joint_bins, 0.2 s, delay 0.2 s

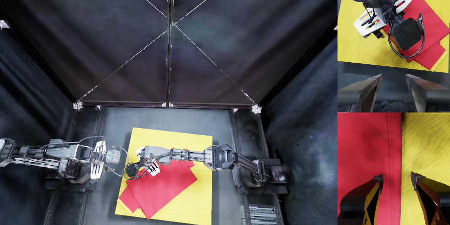R joints -5 43 -42 5 83 -42, 24 96 103, -8 8 -99, 79 61 -1, 41. L joints 0 -42 36 1 70 -1, 1 242 251, 1 -42 -91, -100 -1 0, 39. Camera -170 5 1137, 44 -1 -90, 2 -100 2

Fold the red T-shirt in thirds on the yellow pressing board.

128 128 127 128 129 128 165 128 128 128 128 128 128 162
